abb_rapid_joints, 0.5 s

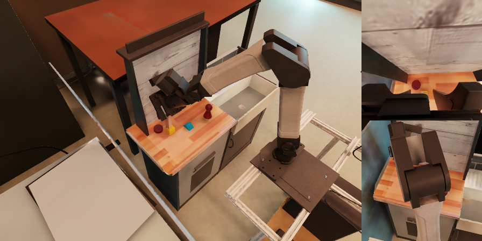R joints 31 107 65 -5 20 24, 408 192 104, 72 2 -70, -1 -100 -4, 62. Camera -52 532 735, 48 -43 -76, -67 -74 0
MoveAbsJ [30.5,107.1,64.6,-5.5,20.2,24.2], vmax, fine, tool0;
g_MoveTo 62.1;

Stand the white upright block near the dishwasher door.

MoveAbsJ [30.5,108.4,63.5,-5.6,19.9,23.4], vmax, fine, tool0;
g_MoveTo 62.6;
